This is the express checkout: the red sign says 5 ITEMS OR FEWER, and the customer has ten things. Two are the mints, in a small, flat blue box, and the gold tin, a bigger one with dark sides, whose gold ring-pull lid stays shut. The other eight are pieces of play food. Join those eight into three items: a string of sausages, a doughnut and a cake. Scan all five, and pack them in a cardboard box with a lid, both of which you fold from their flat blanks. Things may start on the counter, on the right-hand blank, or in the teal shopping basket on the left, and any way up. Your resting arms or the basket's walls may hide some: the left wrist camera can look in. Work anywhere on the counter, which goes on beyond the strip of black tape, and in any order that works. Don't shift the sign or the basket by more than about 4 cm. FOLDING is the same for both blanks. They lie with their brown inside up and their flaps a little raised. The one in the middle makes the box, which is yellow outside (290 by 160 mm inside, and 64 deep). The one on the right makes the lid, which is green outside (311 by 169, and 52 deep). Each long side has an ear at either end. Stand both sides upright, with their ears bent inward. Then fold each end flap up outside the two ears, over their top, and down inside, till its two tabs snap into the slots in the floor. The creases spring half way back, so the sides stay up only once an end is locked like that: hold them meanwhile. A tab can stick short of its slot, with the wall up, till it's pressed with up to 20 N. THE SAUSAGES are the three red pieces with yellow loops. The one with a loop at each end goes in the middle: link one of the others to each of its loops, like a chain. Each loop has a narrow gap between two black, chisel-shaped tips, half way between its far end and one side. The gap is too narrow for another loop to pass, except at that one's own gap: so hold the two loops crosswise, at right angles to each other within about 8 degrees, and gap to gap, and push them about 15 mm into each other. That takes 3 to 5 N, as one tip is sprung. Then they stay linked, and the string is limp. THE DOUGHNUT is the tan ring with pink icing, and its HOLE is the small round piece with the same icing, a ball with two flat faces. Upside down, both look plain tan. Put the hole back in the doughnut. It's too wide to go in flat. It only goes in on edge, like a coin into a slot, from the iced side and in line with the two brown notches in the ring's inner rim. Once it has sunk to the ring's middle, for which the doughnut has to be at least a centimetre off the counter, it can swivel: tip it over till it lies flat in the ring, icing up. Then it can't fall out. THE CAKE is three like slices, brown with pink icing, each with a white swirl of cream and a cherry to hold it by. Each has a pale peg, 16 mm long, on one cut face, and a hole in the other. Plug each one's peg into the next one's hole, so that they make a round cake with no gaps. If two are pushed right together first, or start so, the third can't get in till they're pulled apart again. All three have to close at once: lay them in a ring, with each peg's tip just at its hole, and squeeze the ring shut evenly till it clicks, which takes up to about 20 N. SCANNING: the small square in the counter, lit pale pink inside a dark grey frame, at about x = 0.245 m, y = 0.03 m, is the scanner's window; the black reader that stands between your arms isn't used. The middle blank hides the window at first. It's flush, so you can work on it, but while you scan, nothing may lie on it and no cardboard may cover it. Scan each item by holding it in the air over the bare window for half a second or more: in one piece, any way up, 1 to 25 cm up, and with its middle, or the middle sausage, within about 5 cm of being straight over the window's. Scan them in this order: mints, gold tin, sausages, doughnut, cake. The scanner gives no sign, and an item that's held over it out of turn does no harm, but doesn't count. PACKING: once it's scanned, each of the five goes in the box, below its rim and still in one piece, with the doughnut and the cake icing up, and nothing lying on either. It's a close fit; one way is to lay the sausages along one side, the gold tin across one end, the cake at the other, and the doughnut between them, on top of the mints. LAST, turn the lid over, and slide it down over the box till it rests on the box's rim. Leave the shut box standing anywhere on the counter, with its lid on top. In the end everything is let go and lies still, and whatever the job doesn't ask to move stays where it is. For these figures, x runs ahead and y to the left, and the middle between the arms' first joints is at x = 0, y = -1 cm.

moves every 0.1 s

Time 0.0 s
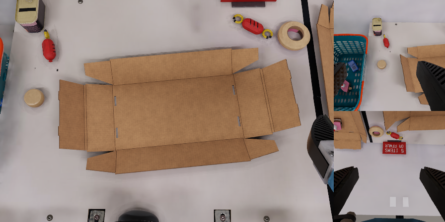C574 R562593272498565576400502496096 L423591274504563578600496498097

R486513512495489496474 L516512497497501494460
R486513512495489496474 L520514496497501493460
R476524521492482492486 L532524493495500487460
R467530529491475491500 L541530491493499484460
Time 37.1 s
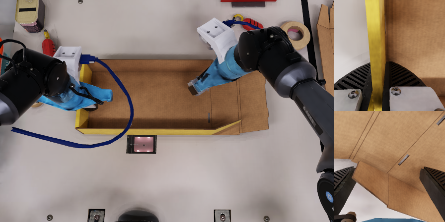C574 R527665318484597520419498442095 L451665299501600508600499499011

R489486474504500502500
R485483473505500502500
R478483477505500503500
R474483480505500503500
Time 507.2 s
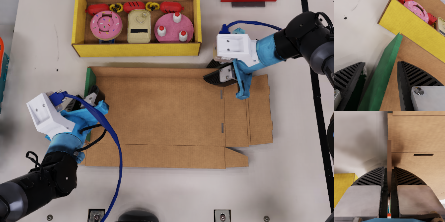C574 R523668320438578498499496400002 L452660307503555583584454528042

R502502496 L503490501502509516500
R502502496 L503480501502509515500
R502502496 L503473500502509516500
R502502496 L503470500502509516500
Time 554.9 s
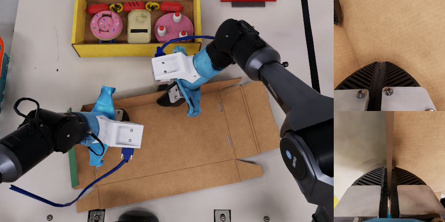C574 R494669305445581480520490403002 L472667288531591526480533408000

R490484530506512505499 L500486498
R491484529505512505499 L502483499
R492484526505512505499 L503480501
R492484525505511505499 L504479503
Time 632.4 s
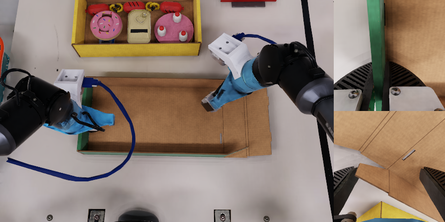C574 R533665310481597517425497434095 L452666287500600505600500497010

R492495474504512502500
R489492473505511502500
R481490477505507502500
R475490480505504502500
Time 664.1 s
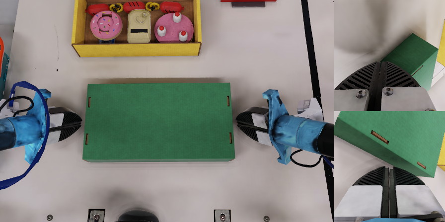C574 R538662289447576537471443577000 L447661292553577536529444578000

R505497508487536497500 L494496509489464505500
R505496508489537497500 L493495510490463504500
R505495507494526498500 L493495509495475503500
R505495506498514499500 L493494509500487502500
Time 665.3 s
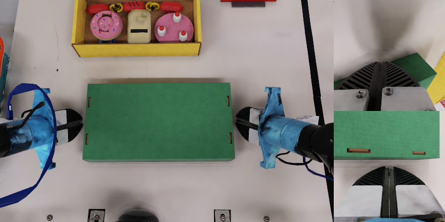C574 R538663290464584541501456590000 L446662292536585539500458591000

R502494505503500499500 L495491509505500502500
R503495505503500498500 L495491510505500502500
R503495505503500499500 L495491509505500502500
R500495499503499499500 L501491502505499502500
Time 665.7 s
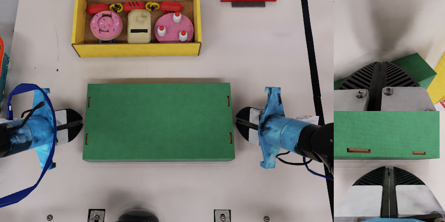C574 R538662290464584541500456590000 L447662292536585539500458591000

R497495494503499499500 L506491495505499502500
R494495495503499499500 L508492496505499502500
R492495499 L507494500504499502500
R492495502 L506494505505500502500
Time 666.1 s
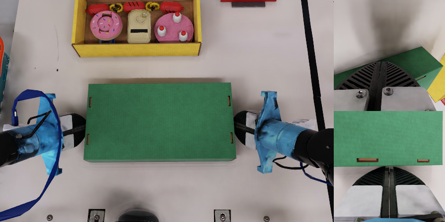C574 R536662288463583542499455589000 L450661289535585540499458591000

R493495504 L506494507505500502500
R490496502 L509494506504501501500
R486496500 L512494504503501500500
R486496497 L510494503
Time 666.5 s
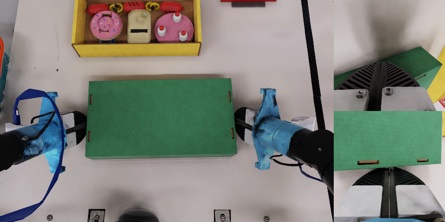C574 R536662291468583546500451587000 L450661291533584543499455589000

R487497495499498502500 L509494501
R487479498498497503500 L509477505
R487461503498497503500 L509459510
R487446507498497503500 L509444514502503499500
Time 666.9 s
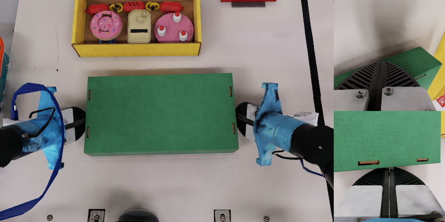C574 R536656293469583547500451587000 L451656293532585542499455590000

R487441507498496503500 L508437515502502499500
R487442504497497503500 L508436514
R487443503497497503500 L508436514502501498500
R480456521500498502500 L501452531506501496500
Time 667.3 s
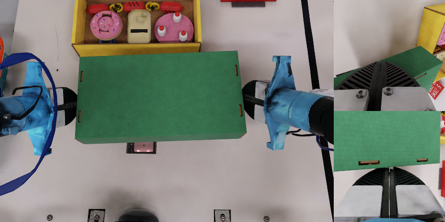C574 R536639298469583546499451587000 L450640297531586541501457590000

R474470539503498502500 L494469547509500495500
R469482552505498501500 L489483560511501495500
R468486558507498500500 L489489566511501495500
R467484562509499500500 L488488569512501495500
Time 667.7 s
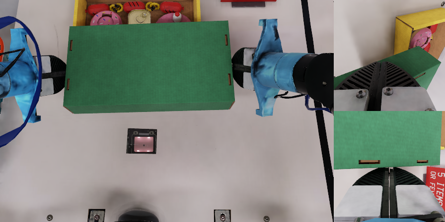C574 R530636314470583547496449586000 L444637314534582546498452588000

R467481564510499500500 L488486569513501495500
R467480564510499500500 L488486568513501495500
R467480564510499500500 L488487567512502495500
R467480563511499500500 L488487566512502496500
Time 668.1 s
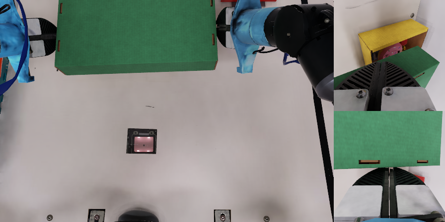C574 R523634336472580554494443582000 L437638336537576554494444582000

R466480562511499500500 L488487565512502496500
R474491542508498500500 L495496544509502497500
R481503521505498501500 L501504523506502498500
R486511507503498502500 L506510510504503499500
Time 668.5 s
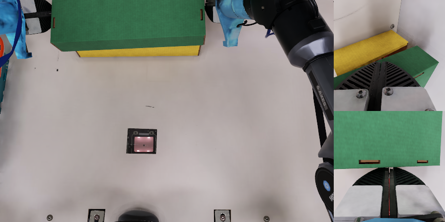C574 R518635348474577558493439579000 L433640349539571559492439579000

R487513506503499502500 L507513506503502500500
R487506506504498502500 L508507505503502500500
R488499505503499502500 L508500505503502500500
R493492509504498502500 L513493509503502500500
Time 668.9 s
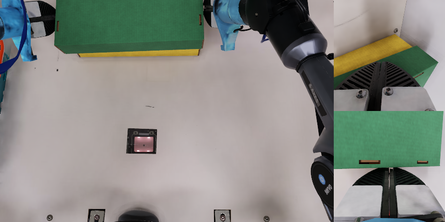C574 R518641349474578557492439579000 L433645350539571559492439579000

R497489512504499503500 L518491512503503500500
R502488516504499503500 L522489515503503500500
R504486518504499502500 L523489516503503501500
R499486513504498502500 L519489511503502501500
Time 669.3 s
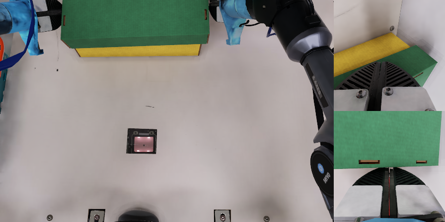C574 R522641353474577558493439579000 L436646354539571559492439578000

R494487506503498502500 L515489507503502501500
R492493504500499503500 L513491504500503501500
R492499505497499505500 L513492504497503503500
R493504505494499506500 L513494504495503504500
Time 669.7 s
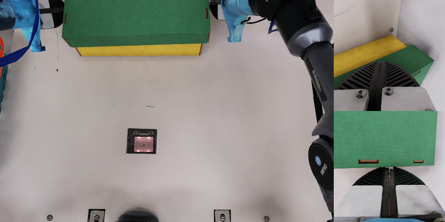C574 R522643355472578556494441580000 L436646356537573557493441580000

R493506504493499506500 L513495503493504504500
R493506504493499506500 L513495503493504504500
R492506504493499506500 L513497502492503504500
R492506504493499506500 L513498502492503504500
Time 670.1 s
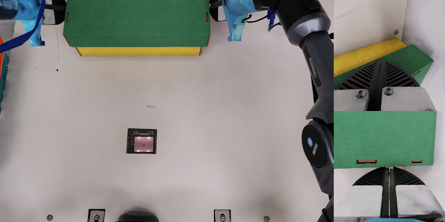C574 R523649355469582547497450586000 L437648357534580549496449586000

R492506503493499506500 L513498502492503504500
R492505502496499505500 L513501501495503502500
R491503501499499503500 L512504500499503501500
R490503501502498502500 L511506500
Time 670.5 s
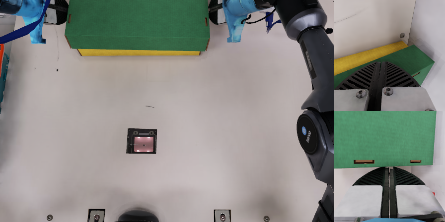C574 R523653356467585542499455590000 L437650357532585543498455589000

R490504501502498502500 L511508501502503500500
R490506502503499502500 L511509502502502499500
R490506502503499502500 L511509502502502499500
R490502502502499502500 L511504502502502499500
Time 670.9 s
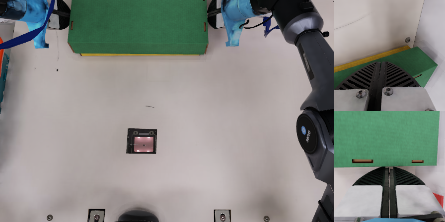C574 R523657355466584542499455589000 L437655357531585543498456590000

R490498502 L511499502502503499500
R497496502 L505496502502503499500
R504495502 L498494502503503499500
R509496502 L492494501502502499500
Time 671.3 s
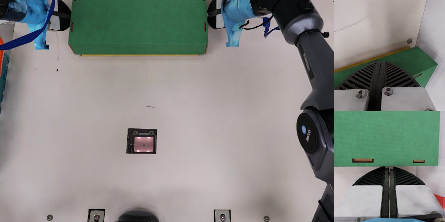C574 R523658355465584542498455589000 L437656357533585542499456590000

R514496501 L487494501
R516483489 L484482489
R517470476 L482470478503501501500
R514458468 L481459469503501502500
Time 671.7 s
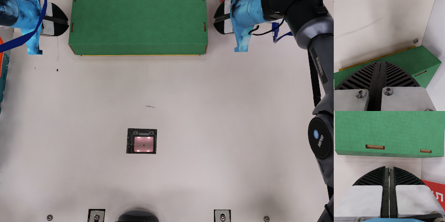C574 R527655350464584540498456590000 L434653351534585540499458591000

R512451466503500500500 L482451467505501502500
R508464478503500500500 L487462479505500502500
R505479489 L490476491504500502500
R504490497 L492488499503500502500
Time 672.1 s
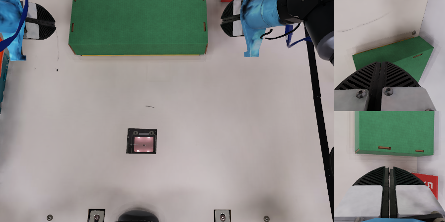C574 R529646343464583542498455589000 L432644344535584541499457590000

R504494498 L493492501503500502500
R503492499 L494491502503500502500
R503492500 L494491502503500502500
R503491501 L493490503504500502500
R503491500 L493490503504500502500
R503491500 L493490503504500502500
R503491501 L493490503504500502500
R503491501 L493490503504500502500
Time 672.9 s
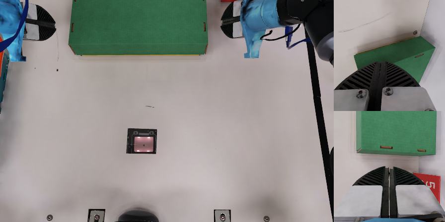C574 R529646343464584541498455589000 L432644344535584541499457590000

R503491500 L494491503503500502500
R503491500 L495493503
R503491501 L497496503
R503491501 L498496503
R503491501 L498496503
R503491501 L498496503
R503491501 L498496503
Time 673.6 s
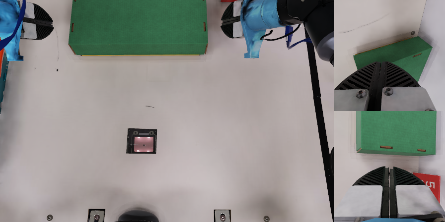C574 R529646343464584542499455589000 L431643344534584542500456590000

R503492500 L498496503
R502493500 L498497502
R501496500 L499498501
hold
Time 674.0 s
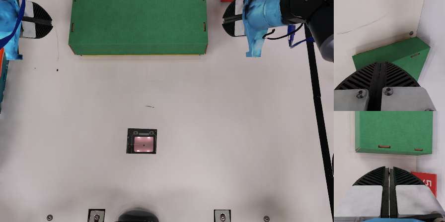C574 R529644343464583543499454589000 L431642344534584542500455589000

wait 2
R505496492505491492540 L499496492505509508540
R510494483510483485540 L499493484509517515540
R513492477514476479540 L499493478511524521540
R514492478516474477540 L502494476512527524540
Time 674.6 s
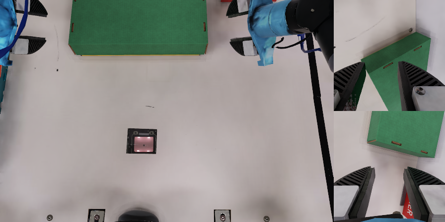C574 R533642336468584543476448582052 L429639339528585545522449583051

R514491480516473476540 L504496475511528524540
R514491480515473476536 L503496475511528524537
R513491479515472475520 L502495476511528524521
R513491479514472475508 L502495476511528525508
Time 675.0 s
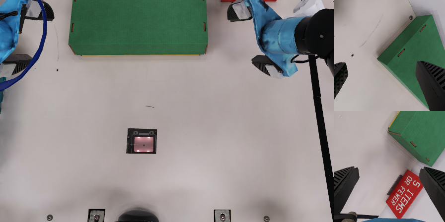C574 R538640327475584547440448561095 L430636330520585548559450563095

R513491480514472475500 L503495476510529525500
R513491480513472475500 L503495476510529525500
R513491480512472474500 L502495476509529525500
R513491480512472474500 L502495477509528525500
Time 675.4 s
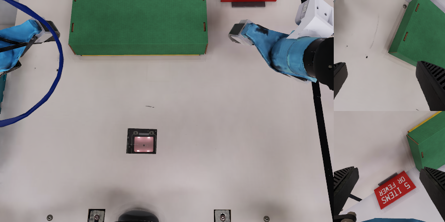C574 R544637319481584550413462531095 L431633321513584552587465535095

R513490480511472474500 L502495477509528525500
R513490480511472474500 L502494477508528525500
R512490480510472473500 L502494477508529525500
R512490480510472473500 L502494477508529525500
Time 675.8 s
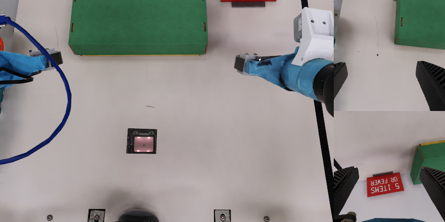C574 R549634310488584554401487499095 L431631313508582557599488502095

R508493488507481482500 L502498485505520517500
R503496497505490490500 L502501493503510509500
R500498503503496496500 L503503498501503503500
R499499504503499499500 L503503500
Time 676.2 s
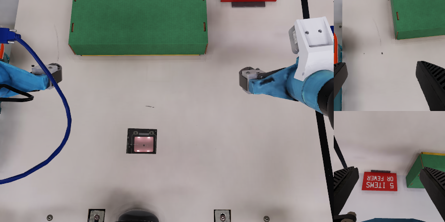C574 R551633307491583555401499486095 L431630310506581559599500489095

R499499504 L503503500
R498499504 L503503500
R498498505 L503503500
R498498505 L503503500
R498498505 L503503500
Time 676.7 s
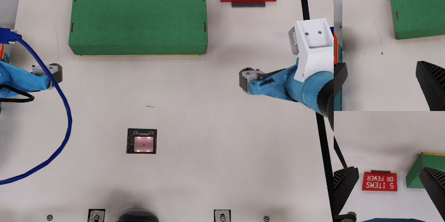C574 R551633307491583555401499486095 L432630310506581559599500489095

R497498505 L502503500
R497498505 L501502500
R498498505
R498498505
R498498505
R497498505
R498498505
R498498505
R498498505
R497498505
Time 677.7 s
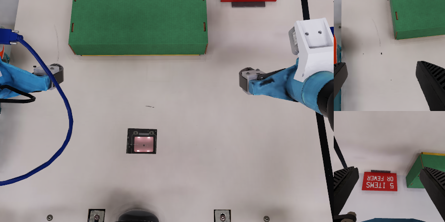C574 R551633307491583556401499486095 L432630310506580559599500489095

R497498505
R499499504
R499499503
R499499503
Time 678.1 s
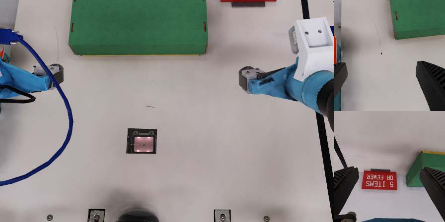C574 R551633308491582556401499486095 L432630310506580559599500489095

done
